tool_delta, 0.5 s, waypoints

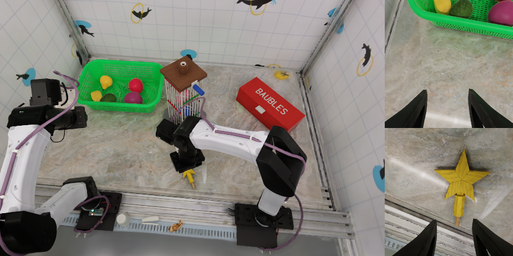R -3 746 287, -2 100 -5, 92 4 40, 35. L -371 630 418, -7 83 56, 99 0 13, 40. Camera 829, 2 85 52, 100 -2 0

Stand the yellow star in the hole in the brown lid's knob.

R483511509494492503499 L501500500501501500499
